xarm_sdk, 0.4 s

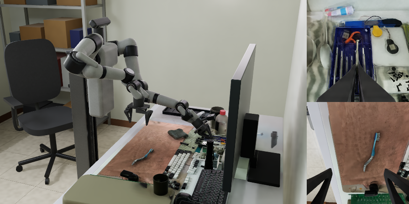R 301 -184 173, -1 -2 -100, 100 1 -1, 89. L 629 85 17, 72 -2 -69, -2 -100 0, 4. Camera 936 -1643 863, -33 88 -34, 93 35 0
right.set_servo_cartesian([300.9, -184.4, 173.5, -179.2, 1.2, 90.4])
right.set_gripper_position(844)
left.set_servo_cartesian([628.8, 85.4, 16.6, 179.7, -46.2, -1.0])
left.set_gripper_position(34)

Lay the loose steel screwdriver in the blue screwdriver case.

left.set_servo_cartesian([631.3, 83.9, 17.8, 179.8, -46.2, -1.3])
left.set_gripper_position(0)
